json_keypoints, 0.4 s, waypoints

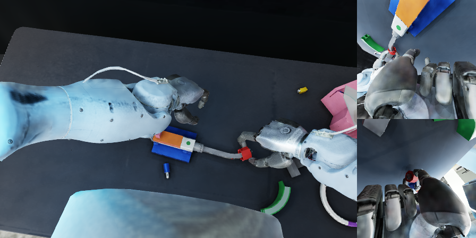R 374 -195 32, -12 34 -93, -93 -37 -2, 30, tips -53 -74 198, -51 -111 199, -27 -76 98, -7 -80 92, 11 -87 83. L 473 -54 61, -11 -24 -96, 97 -23 -5, 28, tips -48 78 196, -47 114 196, -22 76 100, -3 78 94, 16 85 83. Camera 201 -15 773, 33 2 -94, 5 -100 0
{"right": {"points": [388.4, -236.1, 144.2, 396.8, -185.8, 32.8, 350.6, -204.4, 32.0], "thumb": [-53.3, -74.3, 197.6], "index": [-50.6, -111.2, 198.5], "middle": [-27.3, -75.6, 98.1], "ring": [-7.1, -79.8, 92.3], "little": [10.6, -87.4, 83.4]}, "left": {"points": [486.2, -25.3, 176.9, 496.2, -59.4, 59.9, 449.7, -48.3, 62.5], "thumb": [-47.5, 78.0, 196.5], "index": [-46.7, 114.1, 196.5], "middle": [-22.1, 75.8, 99.6], "ring": [-2.7, 77.8, 94.5], "little": [15.8, 84.7, 83.4]}}

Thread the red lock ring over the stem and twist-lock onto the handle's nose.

{"right": {"points": [369.2, -221.4, 145.0, 374.7, -176.1, 33.5, 354.9, -178.5, 33.3]}, "left": {"points": [486.4, -25.0, 177.0, 497.0, -59.3, 59.9, 449.5, -48.0, 62.5], "thumb": [-46.9, 79.3, 196.0], "index": [-46.1, 112.6, 195.9]}}
